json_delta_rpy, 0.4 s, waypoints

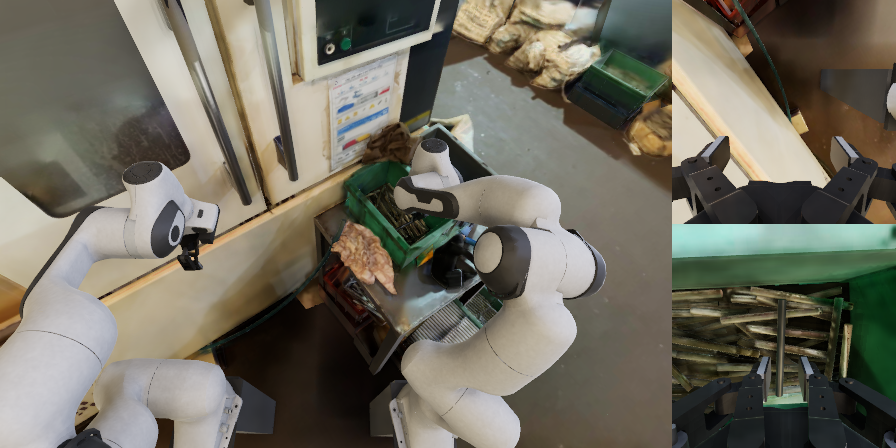R 582 -306 136, -1 -1 -100, -84 -55 1, 25. L 331 304 314, 2 -1 -100, -100 0 -2, 85. Camera -84 -48 1138, 53 0 -85, 2 -100 1

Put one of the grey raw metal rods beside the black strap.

{"right": {"position": {"x": 1.1, "y": 0.8, "z": -14.9}, "rotation": {"roll": 0.3, "pitch": -0.7, "yaw": -2.2}}}
